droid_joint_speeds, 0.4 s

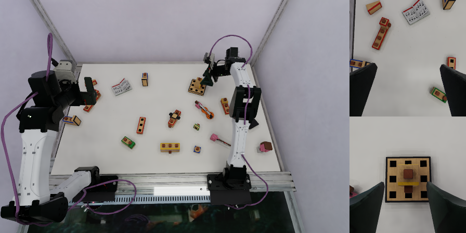R joints -5 141 126 -53 -57 -63, 545 -223 102, 28 82 -51, 95 -33 -1, 58. L joints 1 58 75 -47 3 2, 289 299 322, 87 -4 -50, -5 -100 0, 87. Camera -154 -36 928, 48 -3 -88, -2 -100 2

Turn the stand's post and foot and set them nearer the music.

[0.02, 0.05, -0.10, 0.20, 0.01, 0.04, 0.34, 0.00, 0.00, 0.00, 0.00, 0.00, 0.00, 0.01]
